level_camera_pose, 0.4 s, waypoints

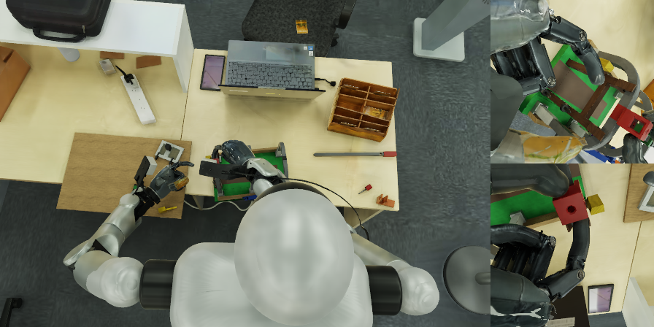R -95 1143 398, -63 78 -4, -30 -20 94, 21, tips 28 112 124, 18 140 134, 2 107 74, -19 110 78, -39 109 74. L -182 1163 370, 97 -22 -10, -20 -48 -85, 52, tips 55 -103 120, 62 -161 129, 28 -105 67, 7 -114 72, -12 -119 68. Camera 1323, 0 94 33, 100 0 0
R476786349437578496470480594021t500500500i500500500m500500500r500500500l500500500 L455791343597478490480452415052t500500500i500500500m500500500r500500500l500500500

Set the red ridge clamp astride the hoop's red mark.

R476787350438578497470480593000 L455791343597477490480452415058i500501500
